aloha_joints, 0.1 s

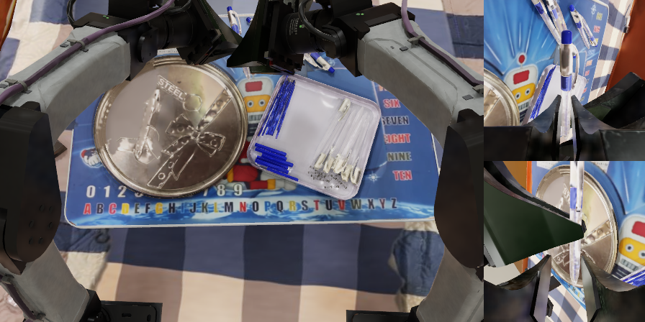R joints 20 116 84 -17 -39 33, 409 30 124, 26 77 -58, 16 -63 -76, 34. L joints -12 111 75 -8 31 -50, 447 42 119, 50 -63 -60, 17 -60 78, 10. Camera 53 8 733, 30 3 -95, 4 -100 -2
[-0.210, 1.945, 1.305, -0.132, 0.536, -0.870, 0.12, 0.355, 2.018, 1.462, -0.292, -0.682, 0.579, 0.39]

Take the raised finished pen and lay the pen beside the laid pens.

[-0.209, 1.946, 1.310, -0.128, 0.536, -0.870, 0.00, 0.355, 2.017, 1.452, -0.289, -0.645, 0.582, 0.27]
